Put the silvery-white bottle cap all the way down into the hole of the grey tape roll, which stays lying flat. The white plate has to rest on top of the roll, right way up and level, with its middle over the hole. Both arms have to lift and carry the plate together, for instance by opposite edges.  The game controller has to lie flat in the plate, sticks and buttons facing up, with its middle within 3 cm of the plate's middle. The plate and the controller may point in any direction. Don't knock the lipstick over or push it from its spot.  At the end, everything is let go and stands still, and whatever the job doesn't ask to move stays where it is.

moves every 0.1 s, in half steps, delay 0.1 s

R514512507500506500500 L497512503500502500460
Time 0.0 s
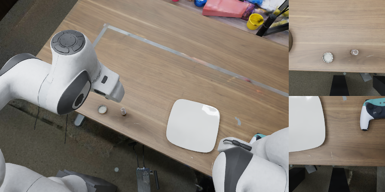C569 R572680268499600500591501459078e525595164 L460678323500600503591501459079e413595216

R527524512500512500500 L495524504500506500460
R548546524500526500500 L491544509500510500460
R560554530500538500500 L488554512500514500476
R566560536499548498500 L485568515498522501500
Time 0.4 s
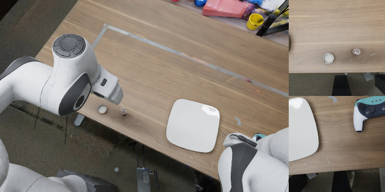C569 R580688272499600500582501443078e529592174 L458686324500600503588501452015e414593221

R566560536497554499500 L484576518498526501500
R564558535499556498500 L484580518498530501500
R564556535500556500500 L484580518500534500500
R560554532500558500500 L484580518500536500500
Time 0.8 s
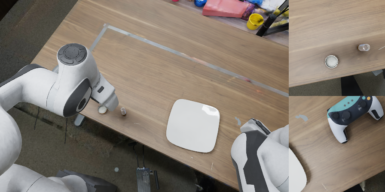C569 R592699278500600500556500417078e537588191 L455700327499600501577501436015e417590231

R559556533500558500500 L482580519499534498500
R559556535499558498500 L482580519497532499500
R563556533499558498500 L484576518498532501500
R564558535498556501500 L488570516500528500500
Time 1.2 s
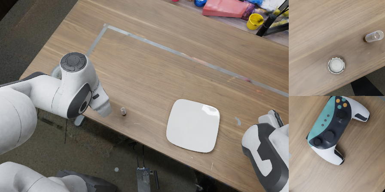C569 R605710284500600500516500401078e549590206 L451716330500600500559500419015e422588247

R564560535500554500500 L489566516500522500500
R560562530499546498500 L489556514499516498500
R553558526499538498500 L490552513500514500500
R540552521500528500500 L495540509500510500500
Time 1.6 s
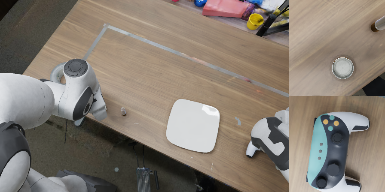C569 R617723290500600500478500402078e561596220 L449729332499600500545500411015e429590263

R530546519500520500500 L496536506
R514536511500510500500 L498524505
R504528505 L500518504
R501512502 L501508502
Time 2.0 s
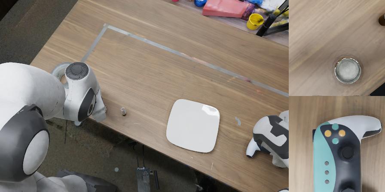C569 R622731293500600500467500406078e568601227 L448735333499600500543500410015e434592270

R502504499
hold
hold
hold
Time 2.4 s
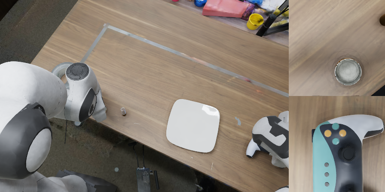C569 R623733293500600500467500406078e568602228 L448736334499600500543500410015e435593271

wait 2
R510512498 L508514503
R519524494 L515528509
R519542494 L518544512
R512550497 L514548511
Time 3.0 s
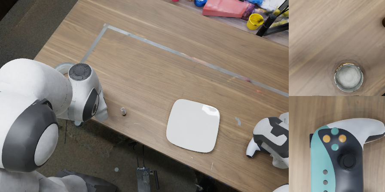C569 R625736292500600500467500406078e570603229 L450740334499600500543500410015e437595275

R503546503 L505544506
R502540504 L502538504
R501532502 L501532502
R499528503 L503526501
